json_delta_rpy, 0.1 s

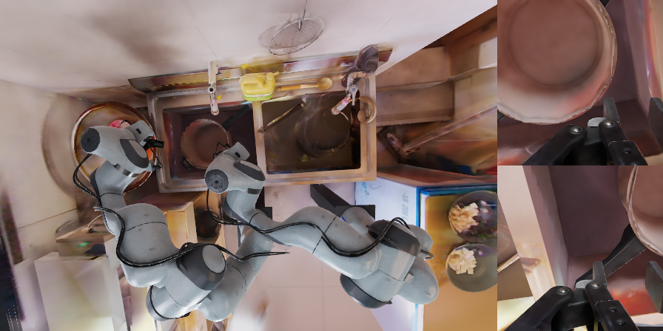R 397 343 468, 18 2 -98, 12 99 5, 36. L 452 678 473, -4 -1 -100, 19 98 -1, 29. Camera 436 202 1314, -12 8 -99, -5 -100 -8

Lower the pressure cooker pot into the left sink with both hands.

{"done": true}
